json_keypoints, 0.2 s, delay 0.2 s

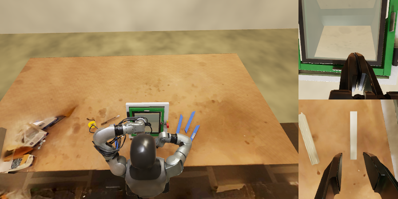R 170 -13 28, 9 41 -91, 97 -23 -1, 33. L 288 32 233, 61 -2 -79, 1 100 -2, 0. Camera -81 -14 1034, 55 0 -84, 0 -100 0
{"right": {"points": [158.8, -62.1, 137.2, 143.9, -6.7, 28.5, 195.5, -18.9, 28.2]}, "left": {"points": [214.3, 35.0, 327.4, 287.8, 42.5, 232.3, 287.6, 22.5, 232.7]}}

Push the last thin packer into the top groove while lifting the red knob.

{"right": {"points": [160.3, -62.1, 115.0, 147.5, -6.9, 6.1, 197.6, -19.1, 6.3]}, "left": {"points": [214.5, 35.3, 327.4, 287.8, 42.7, 232.2, 287.6, 22.7, 232.6]}}
